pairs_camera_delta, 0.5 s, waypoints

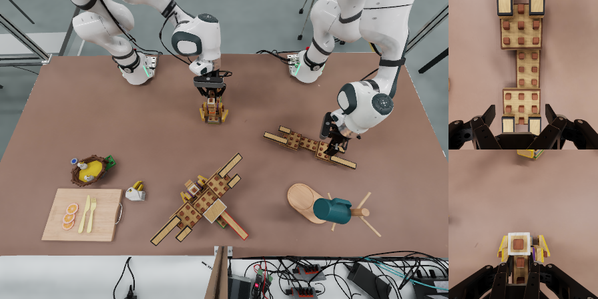R -60 -248 911, -1 58 81, -100 -5 3, 32. L 507 -21 900, 3 35 94, 37 -87 32, 89. Camera 939, -2 -34 -94

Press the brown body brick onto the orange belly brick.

R: position x=-1 y=+1 z=+2 rotation rx=+0.1 ry=+0.0 rz=+0.2 grip=-32 | L: position x=+0 y=+0 z=+0 rotation rx=+0.0 ry=-0.1 rz=+0.0 grip=+1
